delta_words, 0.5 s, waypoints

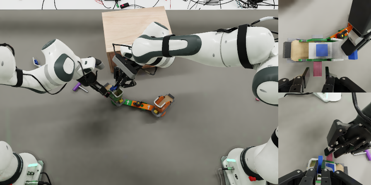R -89 870 406, -53 74 -41, -71 -12 70, 9. L -153 921 391, 51 83 -23, 63 -54 -56, 36. Camera 1028, 2 92 40, 100 -2 0

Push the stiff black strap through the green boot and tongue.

R right 2 down 1 away 2 tipaway 0 close 9 L right 1 down 4 near 2 tipaway 0 open 1
